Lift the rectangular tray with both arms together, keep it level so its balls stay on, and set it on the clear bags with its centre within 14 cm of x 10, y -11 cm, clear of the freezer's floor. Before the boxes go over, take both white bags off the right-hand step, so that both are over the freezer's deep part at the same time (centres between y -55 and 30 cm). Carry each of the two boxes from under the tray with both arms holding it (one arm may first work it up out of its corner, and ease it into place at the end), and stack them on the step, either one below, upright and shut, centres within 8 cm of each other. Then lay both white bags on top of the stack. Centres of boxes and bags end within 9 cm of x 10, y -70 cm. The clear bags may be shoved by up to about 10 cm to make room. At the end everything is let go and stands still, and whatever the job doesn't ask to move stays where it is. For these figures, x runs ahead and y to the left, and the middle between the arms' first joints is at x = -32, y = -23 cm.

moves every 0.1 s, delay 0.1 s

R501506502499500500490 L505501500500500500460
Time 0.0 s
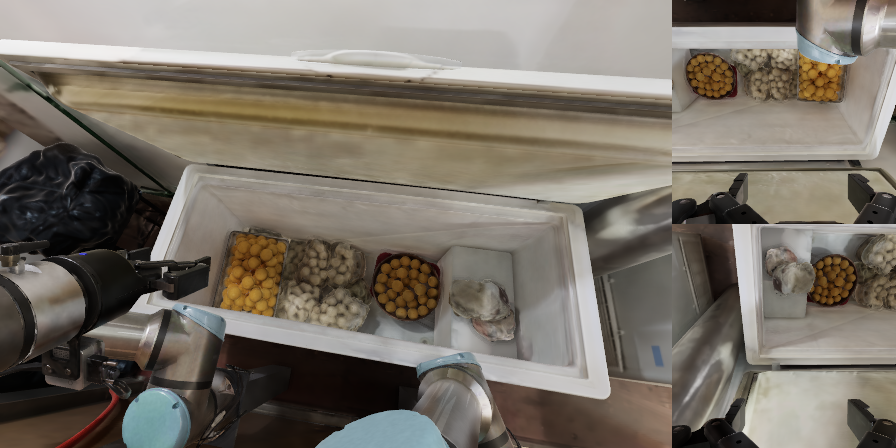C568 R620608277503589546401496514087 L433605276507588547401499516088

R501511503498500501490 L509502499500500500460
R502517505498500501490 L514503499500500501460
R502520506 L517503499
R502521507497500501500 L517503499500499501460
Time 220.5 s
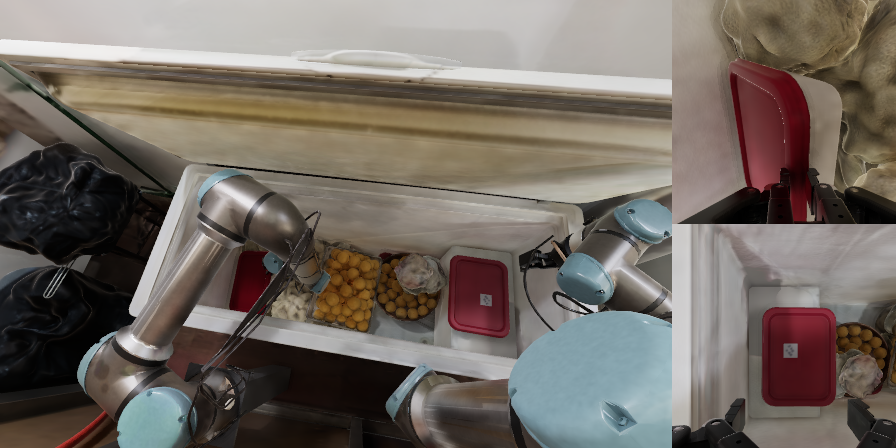C568 R614702290499600496401499517088 L404811318443579478582557493017

L504478500497505480490
L505481500497505483490
L507484500498505485490
L509488501498505488490
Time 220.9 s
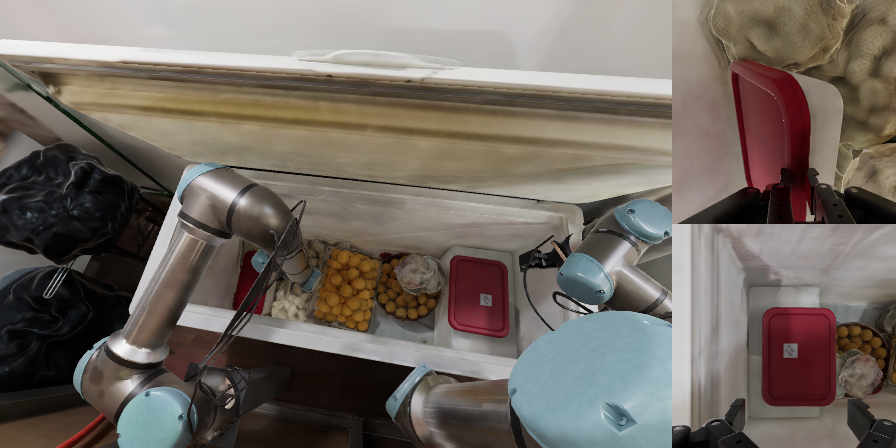C568 R614702290499600496401499517088 L405806317454586477589544488017

L510490501498505490490
L510492501498505491490
L510493501499504492490
L510494501499504493490
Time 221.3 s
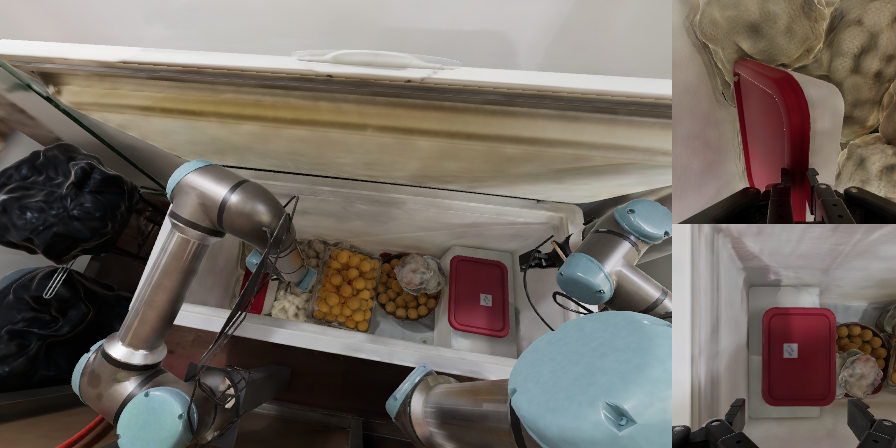C568 R614702290499600496401499517088 L406804317461589477592536484017

L508495501499503494490
L508495501499503495490
L507496501500502496490
L507496501500502497490
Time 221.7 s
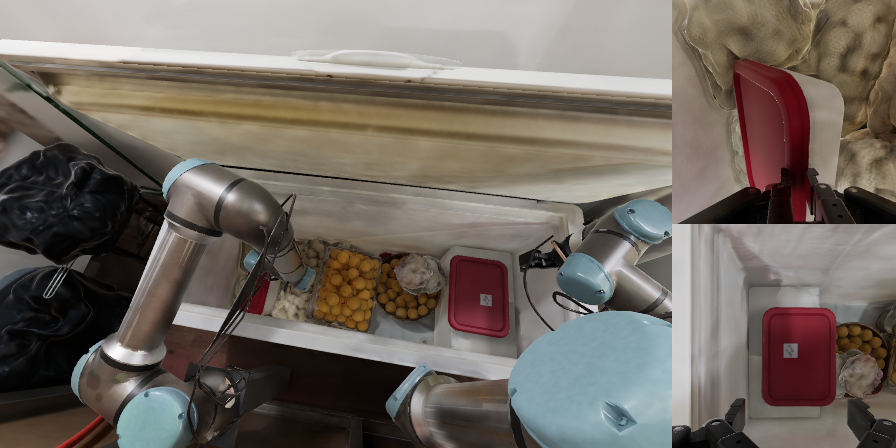C568 R614702290499600496401499517088 L408803317465591477593531481016

L507497501500502497490
L507497501500502497490
L507497501500502497490
L507497501500502497490
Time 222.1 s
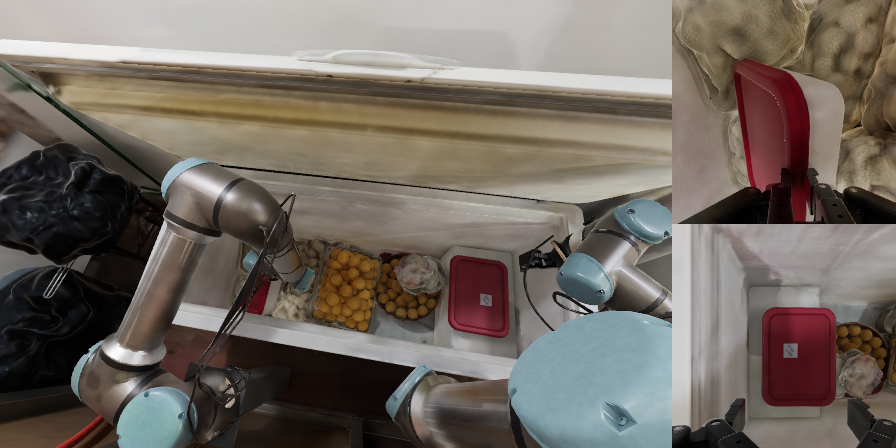C568 R614702290499600496401499517088 L409803317467592478593529479016

L507498501500502497490
L507498501499502497490
L507498501499502497490
L507498501499502497490
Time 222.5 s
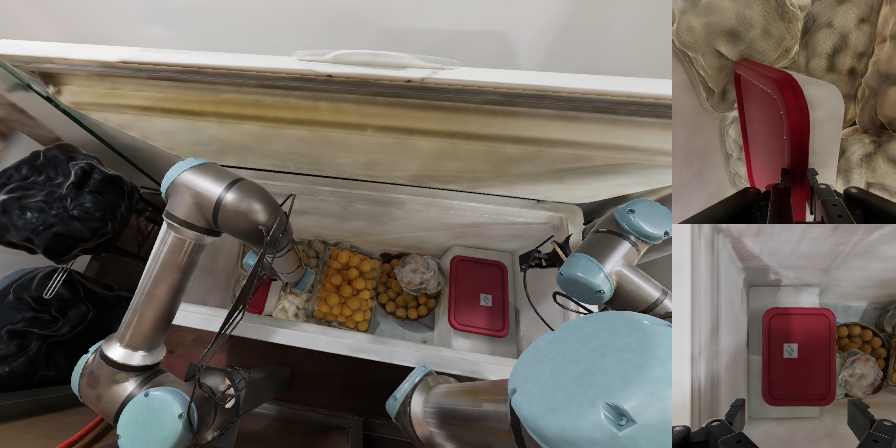C568 R614702290499600496401499517088 L410802317468592478594527478016

L507497501
L507497502
L506497502500501498490
L506498502
